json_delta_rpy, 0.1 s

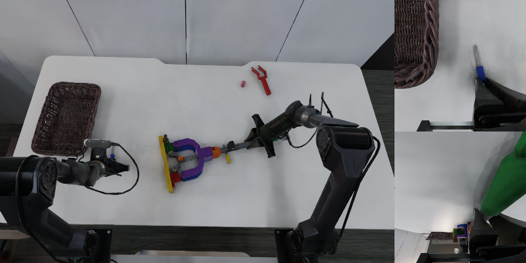R 338 -209 21, -12 52 -84, -97 -26 -2, 21. L 262 296 19, 42 -2 -91, -4 -100 1, 14. Camera -9 15 903, 41 -3 -91, -1 -100 3

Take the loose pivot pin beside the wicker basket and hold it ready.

{"right": {"grip": 0.00}, "left": {"position": {"x": 0.1, "y": -0.1, "z": 0.4}, "grip": 0.00}}
